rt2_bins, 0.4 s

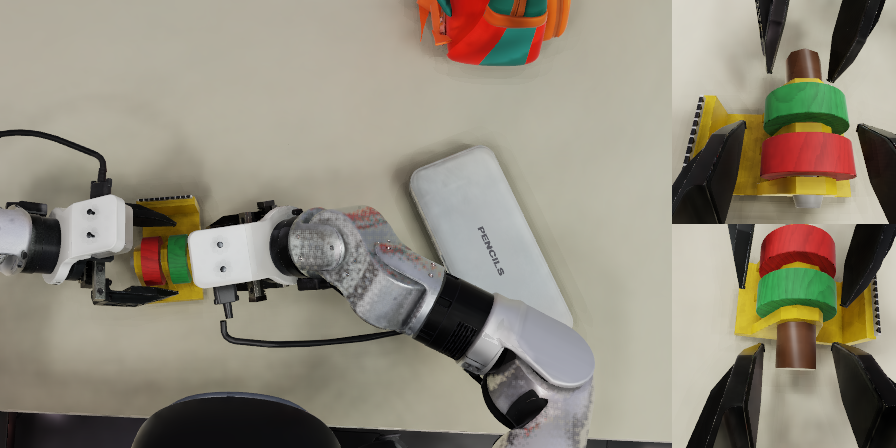R 276 81 47, 7 73 -68, 93 19 30, 35. L 270 131 45, 9 -83 -55, -99 -12 2, 60. Camera 60 -42 913, 28 2 -96, 6 -100 0

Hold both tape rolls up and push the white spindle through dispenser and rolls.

0 128 118 137 128 128 128 141 122 135 138 128 128 128 64
